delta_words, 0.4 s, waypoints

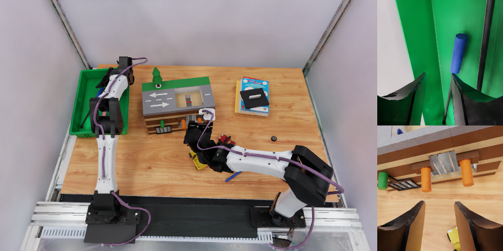R 14 817 457, -18 39 90, 96 26 8, 40. L -422 900 742, -78 51 36, 53 85 -6, 30. Camera 960, 0 86 51, 100 0 0

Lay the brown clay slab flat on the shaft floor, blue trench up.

R right 168 down 25 near 52 tipnear 26 cw 14 tipleft 1 close 1 L right 14 up 90 near 5 tipaway 4 open 1
